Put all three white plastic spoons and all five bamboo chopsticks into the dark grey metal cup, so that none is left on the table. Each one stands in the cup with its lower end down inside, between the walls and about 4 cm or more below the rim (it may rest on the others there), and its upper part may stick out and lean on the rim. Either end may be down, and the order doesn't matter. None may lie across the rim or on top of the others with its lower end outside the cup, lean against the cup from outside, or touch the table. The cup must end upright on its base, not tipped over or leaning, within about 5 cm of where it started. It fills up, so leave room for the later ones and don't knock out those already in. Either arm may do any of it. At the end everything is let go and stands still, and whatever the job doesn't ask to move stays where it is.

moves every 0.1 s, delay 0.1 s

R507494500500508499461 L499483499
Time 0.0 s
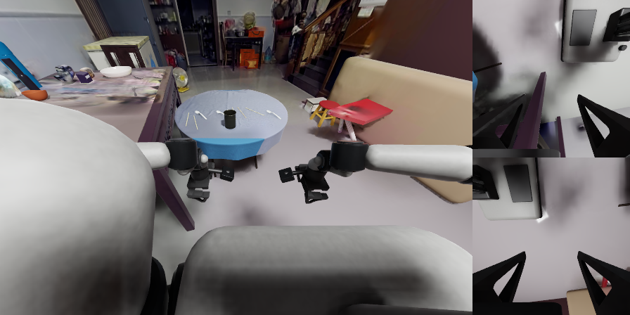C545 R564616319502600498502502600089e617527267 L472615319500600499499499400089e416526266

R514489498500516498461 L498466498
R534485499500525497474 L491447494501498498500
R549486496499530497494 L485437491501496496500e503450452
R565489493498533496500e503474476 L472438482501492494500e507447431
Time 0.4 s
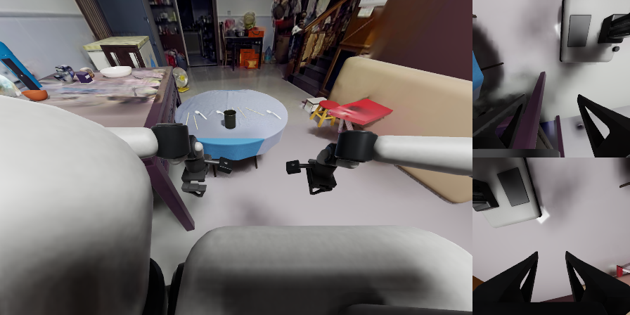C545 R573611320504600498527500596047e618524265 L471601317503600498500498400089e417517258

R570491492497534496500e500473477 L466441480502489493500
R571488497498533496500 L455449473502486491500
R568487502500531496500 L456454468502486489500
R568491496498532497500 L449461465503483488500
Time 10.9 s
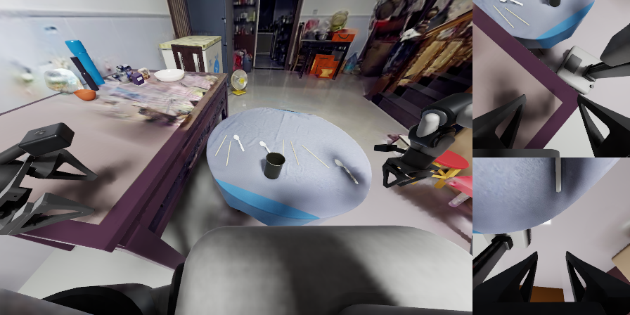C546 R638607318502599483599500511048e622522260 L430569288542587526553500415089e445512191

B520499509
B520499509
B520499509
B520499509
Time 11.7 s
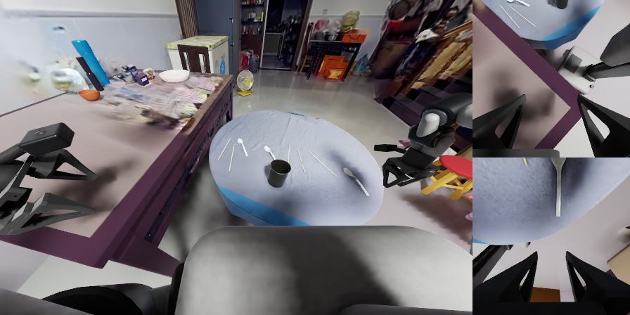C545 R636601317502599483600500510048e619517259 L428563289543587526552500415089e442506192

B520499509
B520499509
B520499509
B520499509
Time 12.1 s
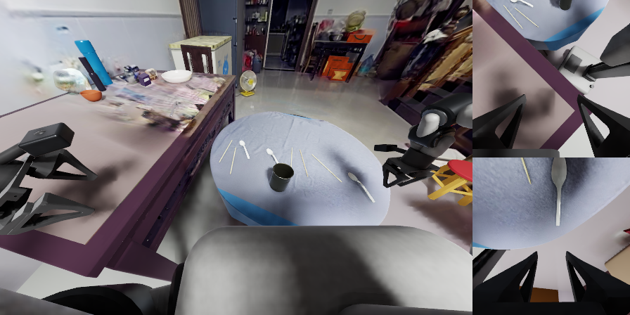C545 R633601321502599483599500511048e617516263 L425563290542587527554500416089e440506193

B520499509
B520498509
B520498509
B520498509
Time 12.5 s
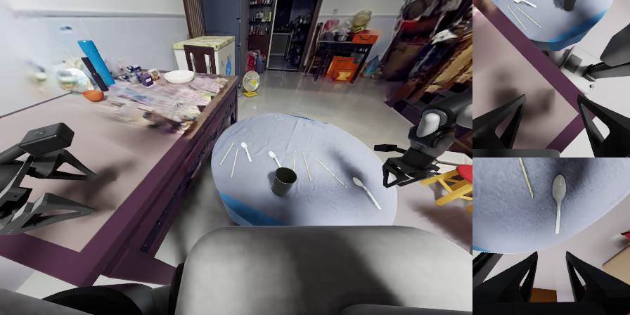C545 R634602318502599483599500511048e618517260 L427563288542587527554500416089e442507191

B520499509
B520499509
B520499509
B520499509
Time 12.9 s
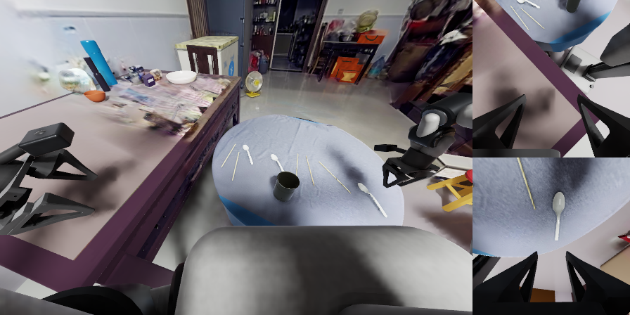C545 R634603318502599483599500511048e618518260 L426565288542587526553500415089e441508191

B515500507
B510500504
B506501502
hold
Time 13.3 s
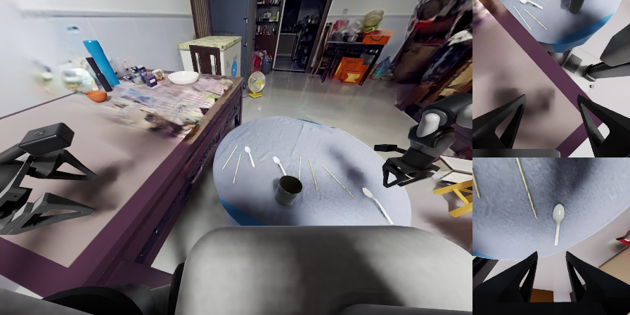C546 R634603318502599483599500510048e617518261 L426565289542587526553500415089e440508192

hold
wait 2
R512511504
R525522509
R524546511
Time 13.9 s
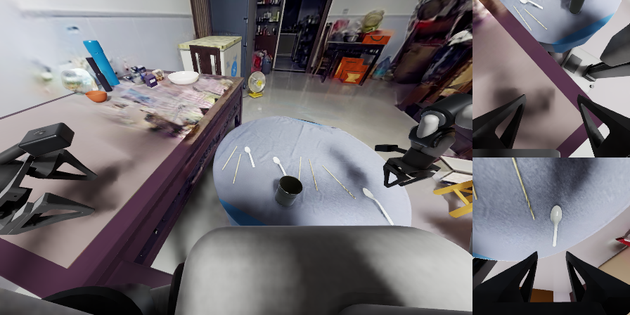C546 R637605319503599483599499510048e617520262 L426565289542587526553500415089e440508192

R513562512
R492559510
R478547508
R481523508
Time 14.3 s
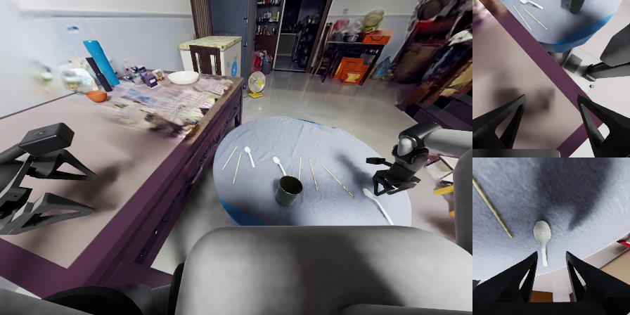C546 R641625322503598482600499510048e617532269 L426565289542587526553500415089e440508192

R493506506
R501499503
R502498503
R501499503
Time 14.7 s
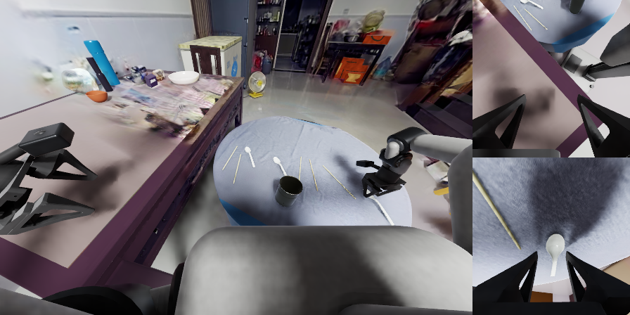C546 R637629323502598482599500511048e617536271 L426565289542587526553500415089e440508192

R501499502
R501499503
R501499502
hold
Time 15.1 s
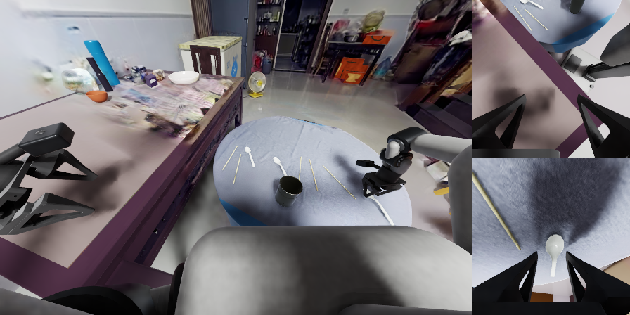C546 R637629324502598483599500510048e617536271 L426565289542587526553500415089e440508192

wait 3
R501502500
R501504501499501500500
R503505501
R501506500
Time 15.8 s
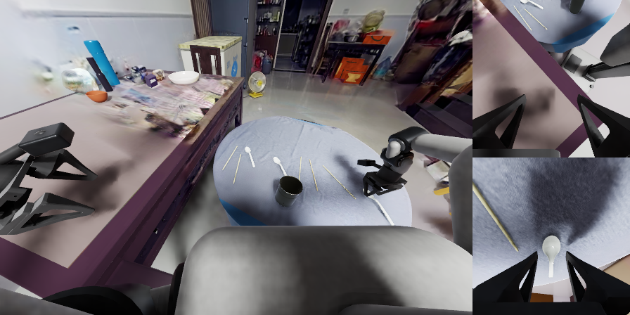C546 R638629325502599483600499510048e617536271 L426565289542587526553500415089e440508192

R500505499
R501505499
R500506499499501500500
R499508498
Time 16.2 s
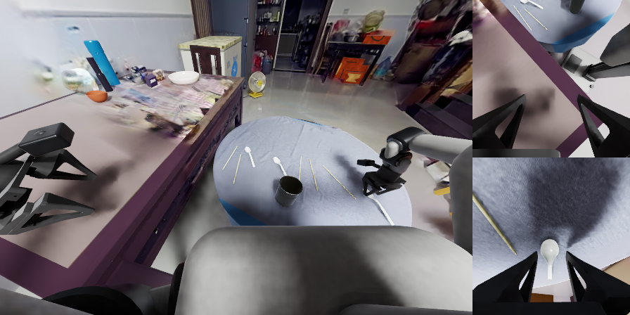C546 R639630325502599483600499509048e616537272 L426565289542587526553500415089e440508192

R500508498
R500508498e497499505
R501507499e496498505
R499504499
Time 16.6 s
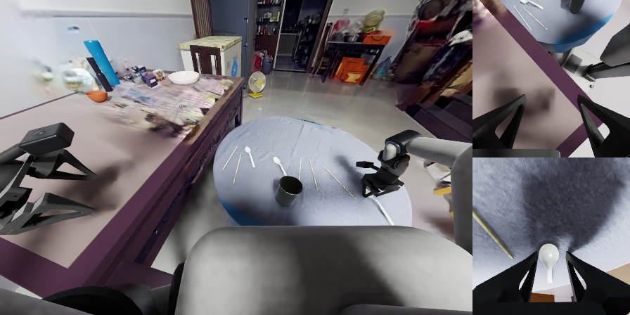C546 R639633325502598483600499508048e616538273 L426565289542587526553500415089e440508192

R497505499
R500500500
R500500500
R499502498
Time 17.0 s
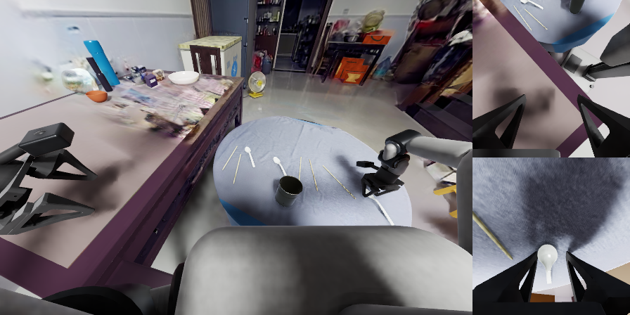C546 R640633326502599483600499508048e615538274 L426565289542587526553500415089e440508192

R499502497
R499502497
R499502497
R499502497500500500460
R499501499500500500460
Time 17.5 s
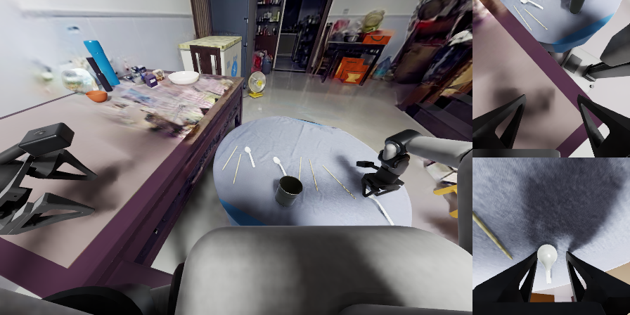C546 R640633326502599483600499508042e615538274 L426565289542587526553500415089e440508192

R499501499500500500464
R499500499500500500471
R500500499500500500471
R500500499500500500471
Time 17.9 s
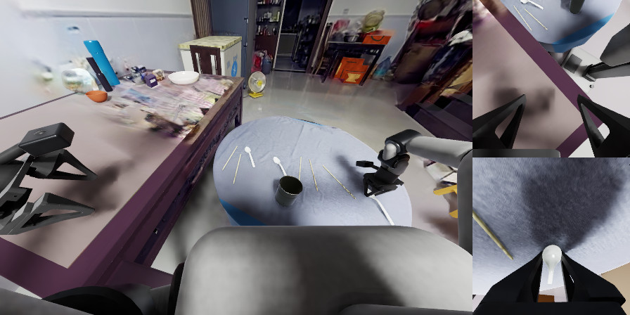C546 R639633326502599483600499508029e615537274 L426565289542587526553500415089e440508192

R500489499
R500478500
R501465501
R501457502
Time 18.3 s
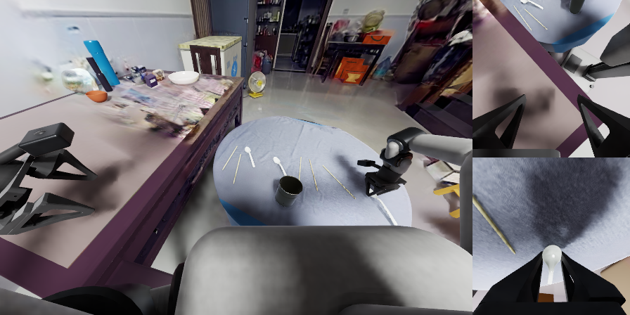C546 R639629325502598483600500509029e615535273 L426565289542587526553500415089e440508192

R501471501
R502489500
R501500497
R500502497
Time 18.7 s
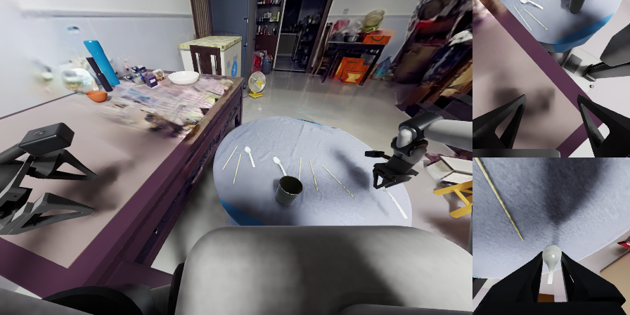C546 R640619326502599484600499508029e616529270 L426565289542587526553500415089e440508192

hold
hold
hold
hold
hold
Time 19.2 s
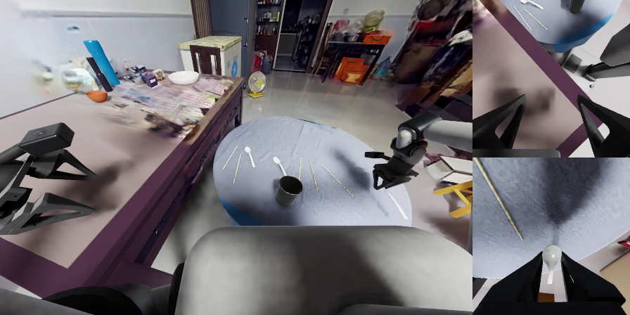C546 R640619326502599484600499508030e616528270 L426565289542587526553500415089e440508192

hold
R487487501504497500490
R474475501509494501490
R459461502516490503490
R456451504521488502490
R450449504522487504490
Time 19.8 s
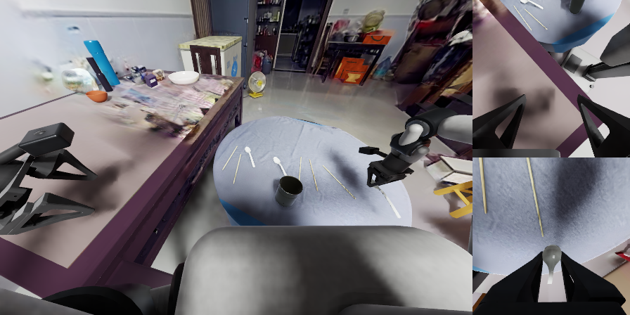C546 R625610325500600497598501520030e617520260 L426565289542587526553500415089e440508192

R450452504523486505490
R448456503523486507490
R446456502523486509490
R443457503523484511490
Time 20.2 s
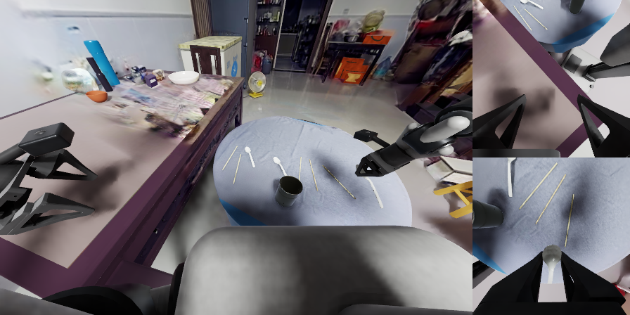C546 R602593326488596526591501541030e613505242 L426565289542587526553500415089e440508192

R441458504524483512490
R440461503523483514490
R439463502522483515490
R439468502522482518490
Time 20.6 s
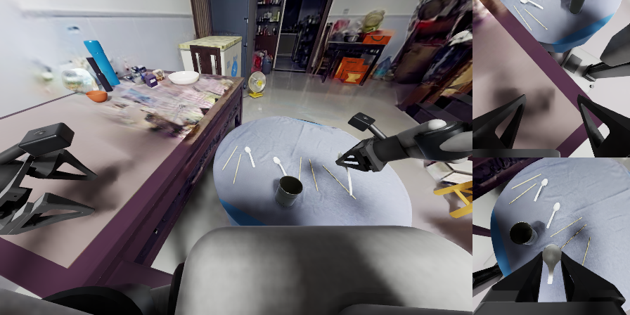C546 R577578326461579547578501563030e608500228 L426565289542587526553500415089e440508192

R436473502521481520490e501511494
R441486501519481521490e509515512
R442491504519480521490
R462513502512487514490
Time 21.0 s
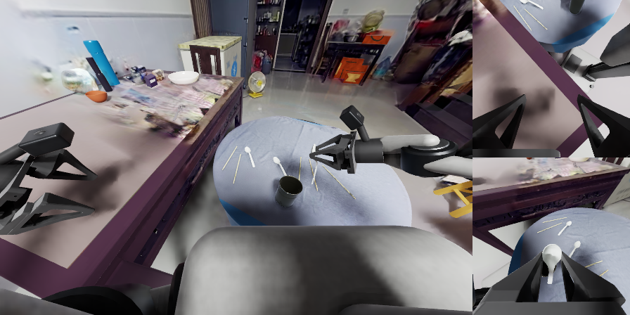C546 R552570326429549551558500581030e608503227 L426565289542587526553500415089e440508192

R478536497503494507490
R496541499
R504539499
R509541497
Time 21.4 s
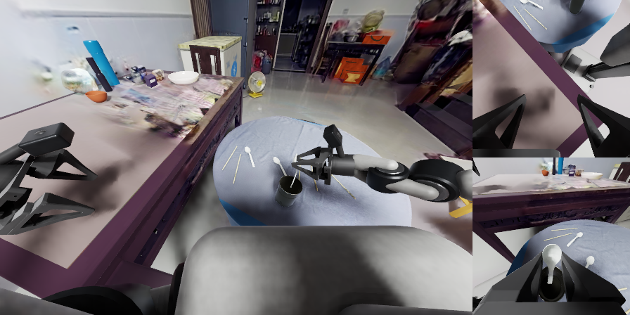C546 R544582325420539546550500587030e613510241 L426565289542587526553500415089e440508192

R509542497
R506535497
R505529498
R503514500501500501520
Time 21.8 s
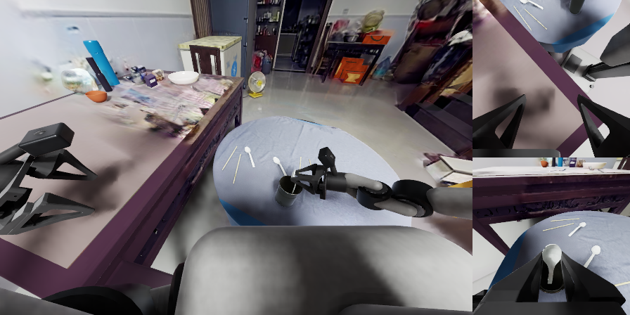C546 R547597324420539546550500587030e615516249 L426565289542587526553500415089e440508192

R502504502501501500520
R501498503501501500518
R501498503
R501497503
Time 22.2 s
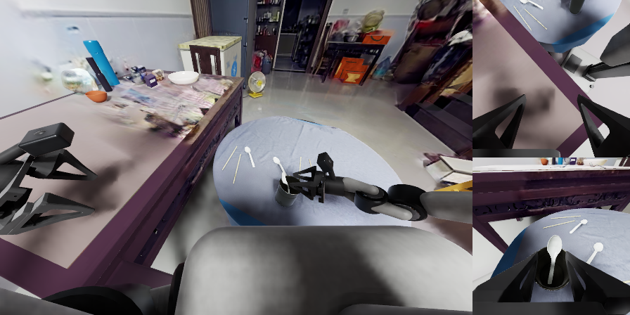C546 R547601323420539546550501586047e616518251 L426565289542587526553500415089e440508192

R501497503
R501498502
R501499502
hold
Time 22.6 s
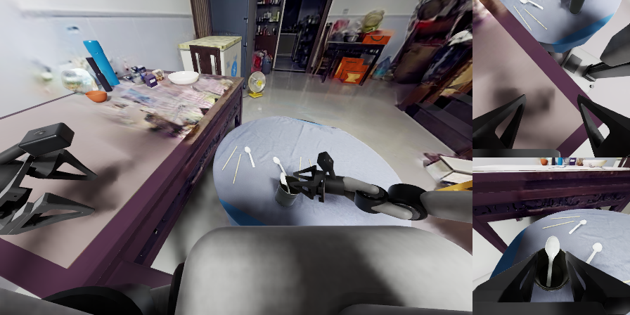C546 R547600324421539546550500586047e616518251 L426565289542587526553500415089e440508192

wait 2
R510499497499494497478
R519498493498487494478
R526499498497479488487
R524502504497473483500
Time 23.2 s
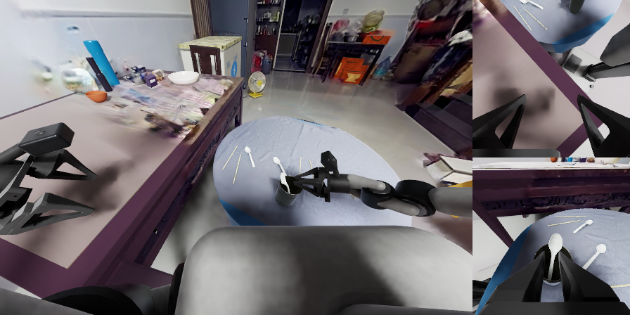C546 R551600321417544535539500592023e616517250 L426565289542587526553500415089e440508192

R516503509500470482500
R509505510501469483500
R506509512502468483500
R505510516504468483500
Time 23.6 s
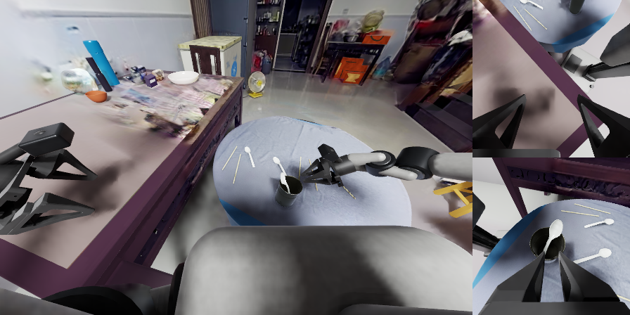C546 R558601325423564501498495600023e615517256 L426565289542587526553500415089e440508192

R502510518507469484500
R500509517508469486500
R500510518510468487500
R500512521512467488500
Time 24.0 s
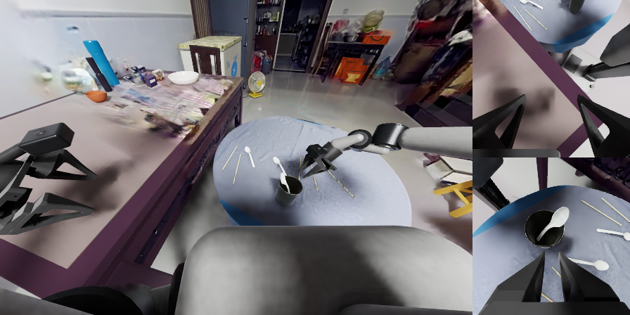C546 R560605332444580479455491589023e613522269 L426565289542587526553500415089e440508192

R498514520513468490500
R497516518513469492500
R498518517513469494500
R498519519514469495500
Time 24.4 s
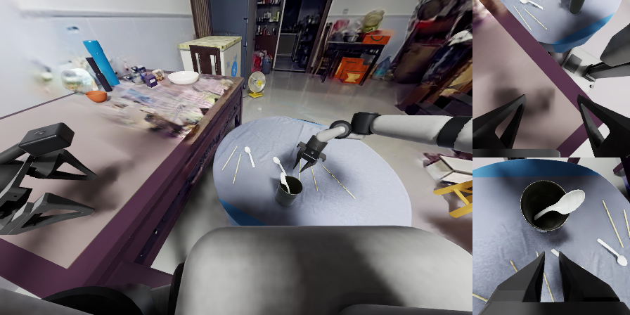C546 R560609340466591477420484557023e608528281 L426565289542587526553500415089e440508192

R497521519515469497500
R494523519516468499500
R495527517515469501500
R495530514514469503500
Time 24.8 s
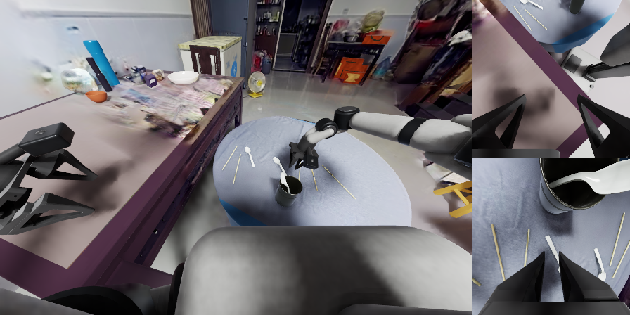C546 R559616349479597487403480512023e604539289 L426565289542587526553500415089e440508192

R496534507510476503500
R495537500506482503500
R494525496502490503500
R495512495499497502500
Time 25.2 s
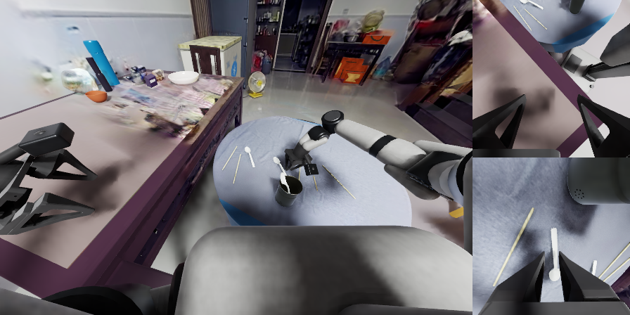C546 R559627354479598495405478479023e601555292 L426565289542587526553500415089e440508192

R498501498
hold
hold
hold
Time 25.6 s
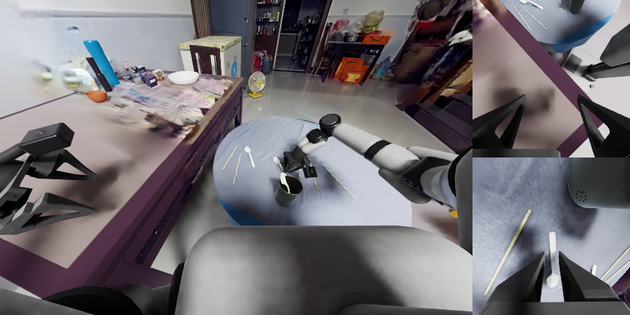C546 R558628353477597494405477478023e600558291 L426565289542587526553500415089e440508192

hold
R499503499
R498505498501499499500
R498505498
R498506498e501494500
R500505500e501490501
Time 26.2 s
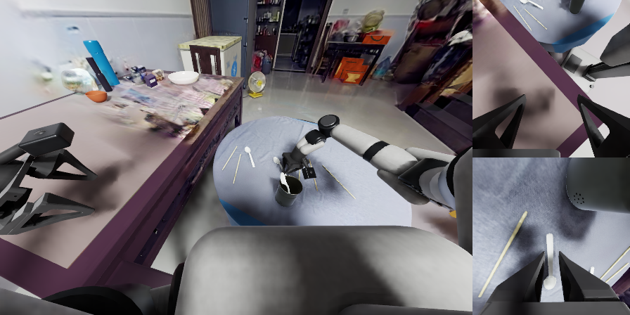C546 R556629352478597494406477476023e600559291 L426565289542587526553500415089e440508192

R501503501
R504502505
R503505503
R502504503
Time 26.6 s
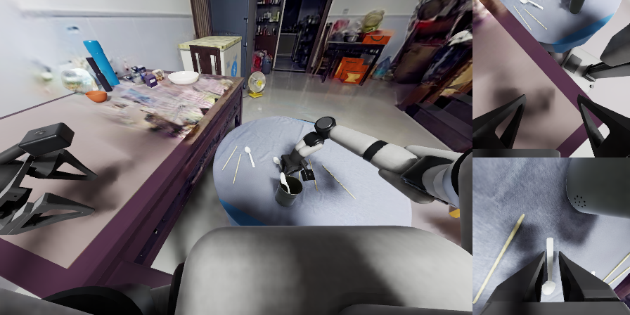C546 R556631351478597494406478475023e600557291 L426565289542587526553500415089e440508192

R502505503e500493502
R501506503e499491503
R502504502
R500500500500500500500 B500500500
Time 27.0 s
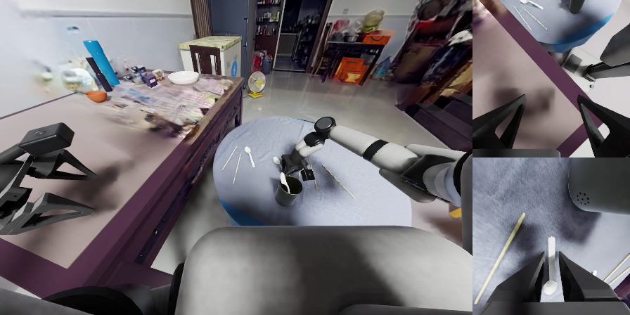C546 R557631352478597494406477476024e600557292 L426565289542587526553500415089e440508192

R500500500500500500500
R500497502
R501499502
hold
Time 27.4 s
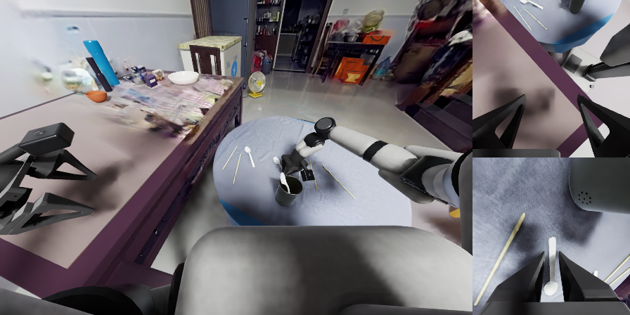C546 R556632352478597494406477476024e600557291 L426565289542587526553500415089e440508192

hold
R501500501
R500502501
R501502501
R501502501e500493502
R501503500e500490502
R501503501
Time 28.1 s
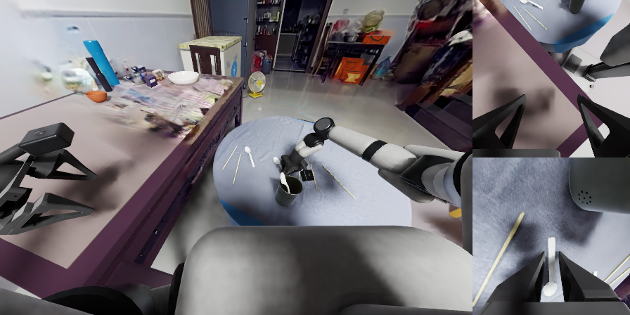C546 R556632352477597494406476475024e600557292 L426565289542587526553500415089e440508192

R503503503
R503505501
R502505501
R503505502e499492502
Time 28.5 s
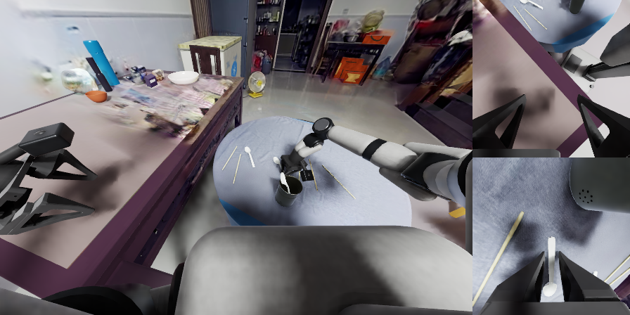C546 R556632352477597494406477475024e600555292 L426565289542587526553500415089e440508192

R500500500500500500500
R500500500
hold
R499502499
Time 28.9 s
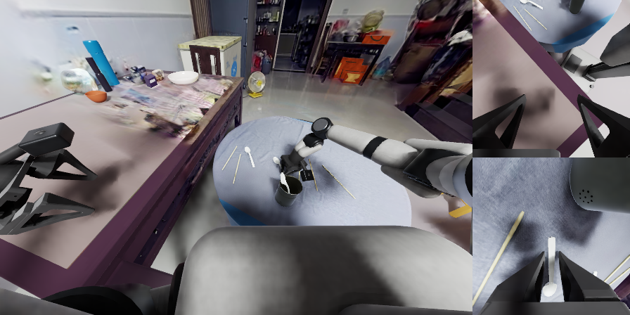C546 R556632352477597494406476475024e599553293 L426565289542587526553500415089e440508192

hold
Re500502500
R500501500500500500476
R500501500500500501476
R500500500499500501488
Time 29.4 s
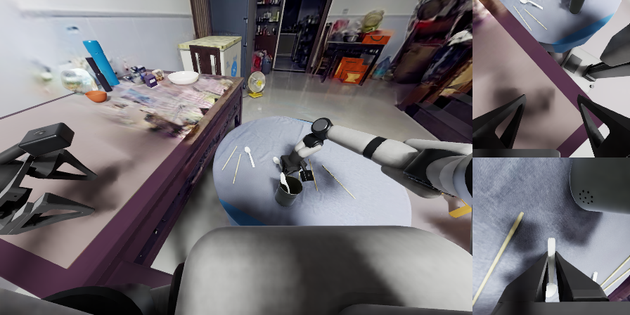C546 R556633352477597494406476475011e599553293 L426565289542587526553500415089e440508192

R500500500500500500491
R501500500500500500491
R501500500500500500491
R500489500
R501478500
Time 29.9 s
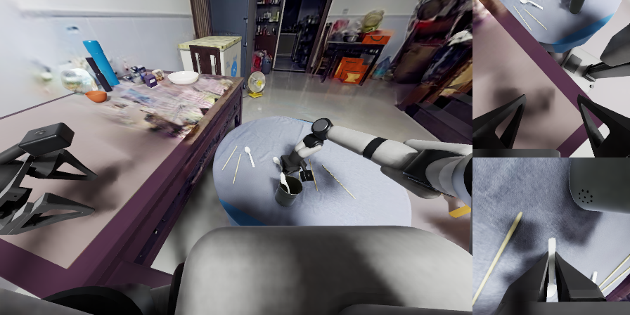C546 R555632352476597494406475476009e600552293 L426565289542587526553500415089e440508192

R501464501
R501457502
R502471502e501472501
R503489501e499485501
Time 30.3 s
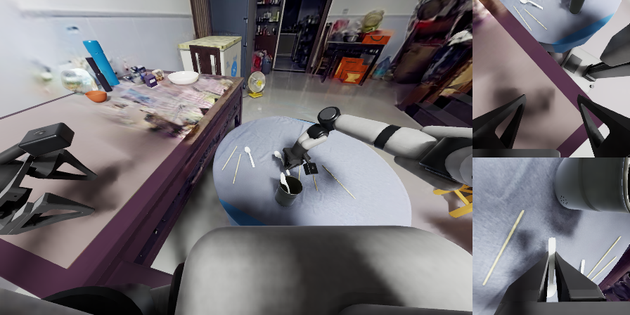C546 R555620352476597494406475475009e601545293 L426565289542587526553500415089e440508192

hold
R502503500
R501502501
R501502501
